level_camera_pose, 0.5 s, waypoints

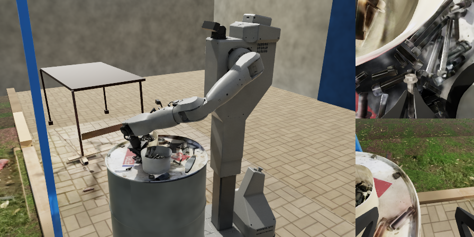R -183 733 2005, -88 33 -33, -35 -2 94, 89. L -206 849 1681, 34 92 20, 81 -18 -55, 7. Camera 875, 0 34 94, 100 0 0
R454683751412533467465498594089 L449712670534592520581482445007

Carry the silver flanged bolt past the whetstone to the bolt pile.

L448712671534592520581482444000
